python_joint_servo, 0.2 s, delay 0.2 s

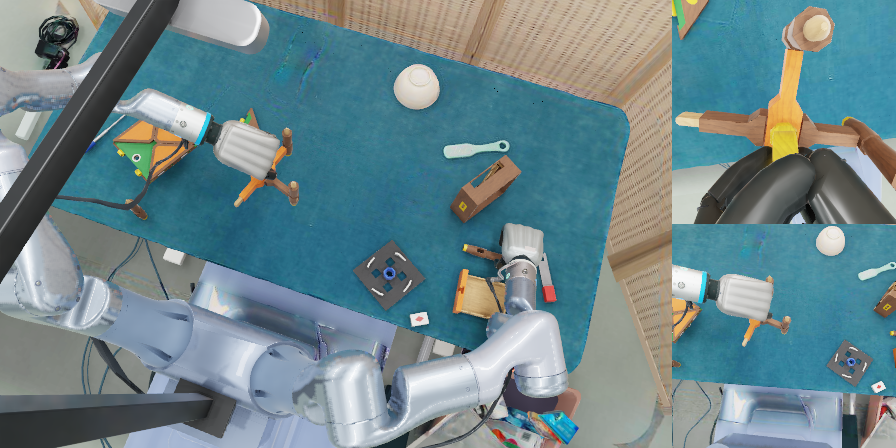R joints 33 -71 0 -68 -68 35 1, 415 -439 55, -3 37 -93, 100 5 -1, 33, tips -22 89 120, -41 115 146, -39 76 93, -50 75 74, -64 75 60. L joints -75 -49 2 -89 136 55 -13, 352 84 261, 2 -1 -100, -15 -99 1, 15, tips 9 97 115, 33 108 146, 30 72 85, 43 79 70, 57 75 56. Camera 7 -193 1224, 28 10 -95, 34 -94 0
right.servo_j([0.576, -1.237, 0.008, -1.188, -1.194, 0.606, 0.016])
right.gripper.move(0.033)
right.move_thumb(-0.022, 0.089, 0.120)
right.move_index(-0.041, 0.115, 0.146)
right.move_middle(-0.039, 0.076, 0.093)
right.move_ring(-0.050, 0.075, 0.074)
right.move_little(-0.064, 0.075, 0.060)
left.servo_j([-1.308, -0.858, 0.034, -1.560, 2.380, 0.958, -0.223])
left.gripper.move(0.015)
left.move_thumb(0.009, 0.097, 0.115)
left.move_index(0.033, 0.108, 0.146)
left.move_middle(0.030, 0.072, 0.085)
left.move_ring(0.043, 0.079, 0.070)
left.move_little(0.057, 0.075, 0.056)

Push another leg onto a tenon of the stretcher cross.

right.servo_j([0.568, -1.283, 0.010, -1.156, -1.148, 0.624, -0.049])
right.gripper.move(0.038)
right.move_thumb(-0.022, 0.089, 0.119)
left.gripper.move(0.000)
left.move_thumb(0.009, 0.096, 0.116)
left.move_index(0.033, 0.107, 0.146)
